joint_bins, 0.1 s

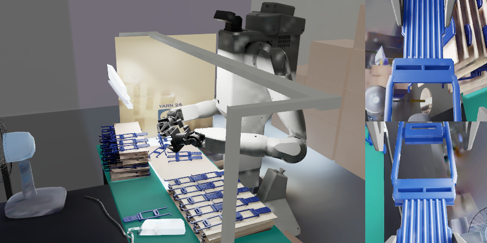R joints 15 -22 13 113 48 24 24, 472 -54 240, 61 78 -18, 40 -10 91, 38. L joints -5 36 -26 -115 -45 -16 25, 476 41 248, 53 -80 -30, -39 9 -92, 75. Camera 950 1645 960, -31 -89 -34, -94 33 0

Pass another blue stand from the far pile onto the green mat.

128 128 128 128 128 128 128 34 129 127 127 130 128 128 128 217
